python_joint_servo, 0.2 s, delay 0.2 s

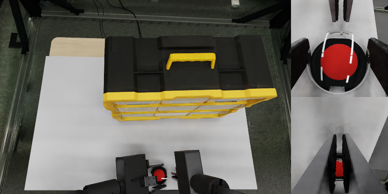R joints 135 -81 19 93 49 -93 -22, 309 -168 32, -1 14 -99, -100 -8 0, 5. L joints -94 -104 151 -78 -20 47 31, 307 -115 19, 8 -77 -64, -99 -10 -1, 59. Camera 395 -39 693, 27 -4 -96, -1 -100 4
right.servo_j([2.358, -1.419, 0.336, 1.630, 0.850, -1.618, -0.382])
right.gripper.move(0.005)
left.servo_j([-1.648, -1.823, 2.640, -1.368, -0.345, 0.826, 0.535])
left.gripper.move(0.059)

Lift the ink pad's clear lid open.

right.servo_j([2.357, -1.427, 0.331, 1.621, 0.845, -1.614, -0.376])
right.gripper.move(0.004)
left.gripper.move(0.057)
